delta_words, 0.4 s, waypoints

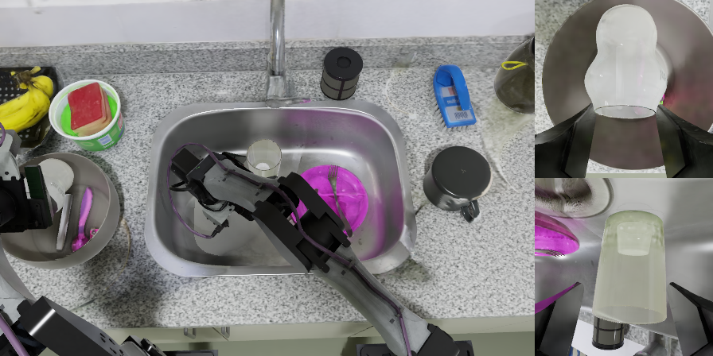R -23 941 438, 40 81 43, -79 7 61, 86. L -405 713 267, -1 76 65, 100 0 2, 61. Camera 1024, 0 91 41, 100 0 0

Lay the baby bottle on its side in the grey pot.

R right 3 down 12 away 18 tipaway 1 tipleft 2 open 1 L left 2 down 39 away 1 tipaway 0 close 41
